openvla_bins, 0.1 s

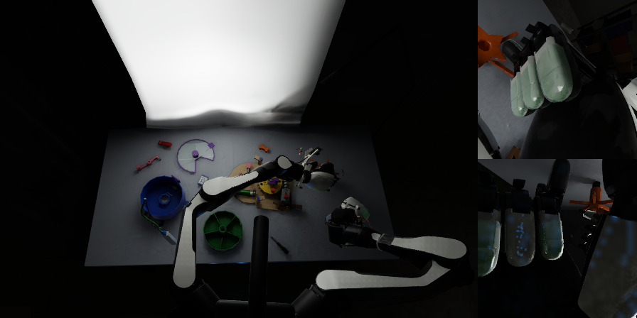R 357 220 1121, -43 -5 90, -84 39 -38, 38, tips 43 102 66, 49 41 75, 19 76 -1, 32 72 -13, 47 73 -29. L 334 38 1212, 34 -18 92, 84 49 -22, 40, tips 13 -104 67, 19 -41 74, 9 -76 -4, 27 -74 -14, 44 -77 -30. Camera 1209, 0 -42 -91

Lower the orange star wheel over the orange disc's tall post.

128 128 128 128 128 128 122 128 128 128 128 128 128 128 128 128 128 128 128 128 128 128 129 128 130 128 128 128 124 128 128 128 128 128 128 128 128 128 128 128 128 128 128 128
